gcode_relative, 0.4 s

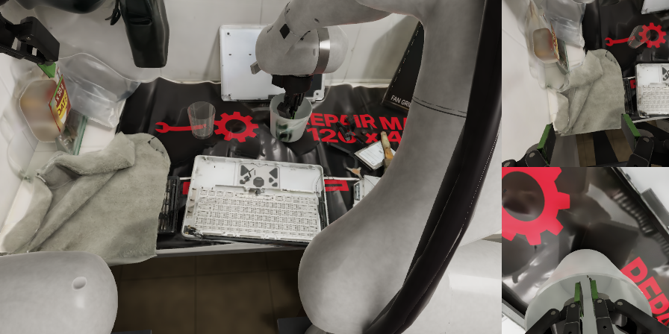R 587 -221 47, 0 1 -100, 79 -61 0, 14. L 345 269 371, 43 -1 -90, -2 -100 0, 87. Camera -125 -5 694, 64 -11 -76, -10 -99 6

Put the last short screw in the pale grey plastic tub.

T1 G91 G1 X-6.5 Y9.7 Z58.3 A-0.9 B0.8 C-4.1 S12.7
T2 G91 G1 X0.0 Y0.0 Z0.0 A0.0 B0.0 C0.0 S87.4
